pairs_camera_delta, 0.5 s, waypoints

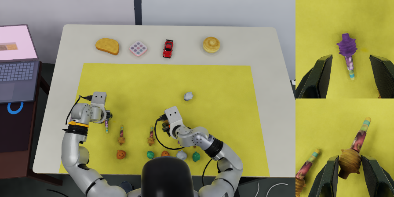R 80 101 981, -33 -20 92, 90 -36 24, 29. L -177 72 973, 8 12 99, 100 4 -9, 45. Camera 972, 0 -43 -90

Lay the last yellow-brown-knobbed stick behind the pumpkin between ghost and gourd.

R: position x=-4 y=+47 z=-22 rotation rx=+2.2 ry=-0.5 rz=+0.6 grip=-29 | L: position x=+0 y=+0 z=-1 rotation rx=-0.1 ry=+0.3 rz=-0.2 grip=+1
